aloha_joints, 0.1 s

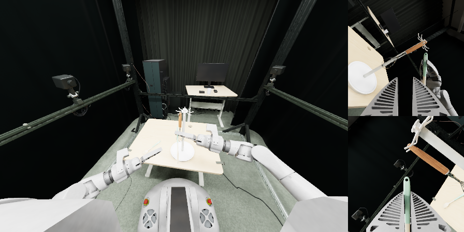R joints -81 -41 -4 -113 80 -41 34, 299 5 342, 36 93 1, 58 -22 -79, 13. L joints 99 17 -21 -110 -54 51 -56, 248 113 255, 56 -83 1, -42 -27 86, 34. Base. Camera -120 24 732, 84 0 -54, 0 -100 -1
[1.735, 0.297, -0.364, -1.917, -0.945, 0.882, -0.975, 0.29, -1.410, -0.708, -0.069, -1.965, 1.392, -0.718, 0.601, 0.11, 0.000, 0.000, 0.000]

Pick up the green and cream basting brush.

[1.632, 0.398, -0.324, -1.869, -0.850, 0.874, -0.944, 0.30, -1.546, -0.747, 0.050, -2.102, 1.309, -0.610, 0.553, 0.00, 0.000, 0.000, -0.001]
